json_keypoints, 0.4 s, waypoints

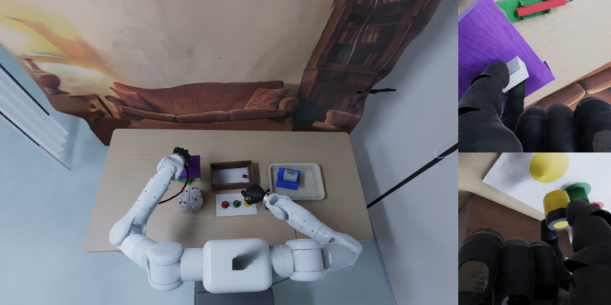R 369 -87 62, -23 63 -74, -96 -28 6, 25, tips 9 -131 189, 6 -165 191, -5 -135 119, 4 -134 105, 26 -135 103. L 526 230 203, -13 -27 -95, 99 3 -15, 11, tips 23 140 187, 22 163 182, -2 143 106, 14 142 90, 39 133 86. Camera -103 27 1410, 50 -2 -87, -4 -100 0
{"right": {"points": [396.7, -162.6, 150.3, 390.2, -80.2, 60.5, 347.4, -92.8, 63.1], "thumb": [8.6, -131.0, 188.5], "index": [6.5, -164.7, 190.6], "middle": [-5.5, -135.5, 118.8], "ring": [4.1, -134.5, 104.9], "little": [25.6, -135.2, 102.7]}, "left": {"points": [542.3, 261.8, 317.8, 541.6, 230.3, 200.9, 511.0, 229.4, 205.4], "thumb": [23.0, 140.2, 186.9], "index": [22.1, 163.1, 182.3], "middle": [-1.5, 142.6, 105.9], "ring": [14.1, 142.4, 90.0], "little": [39.4, 133.2, 85.9]}}

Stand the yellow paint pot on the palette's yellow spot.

{"right": {"points": [391.2, -171.0, 115.1, 378.2, -90.6, 25.4, 346.5, -100.1, 27.6], "index": [6.5, -164.8, 190.7], "middle": [-5.6, -135.5, 118.7]}, "left": {"points": [542.2, 262.0, 318.0, 536.4, 230.2, 202.0, 516.6, 229.5, 204.9], "thumb": [22.7, 140.2, 187.0], "index": [21.9, 163.6, 182.6]}}
